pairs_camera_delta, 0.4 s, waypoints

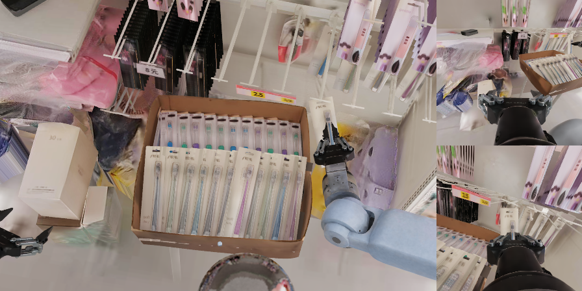R 272 -49 1370, 3 -70 71, 97 -16 -20, 10. L -410 159 1239, 34 -39 86, 91 36 -20, 103. Camera 1950, 0 -44 -90

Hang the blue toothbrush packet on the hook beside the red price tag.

R: position x=+0 y=-10 z=+4 rotation rx=+0.1 ry=+0.0 rz=-0.1 grip=-10
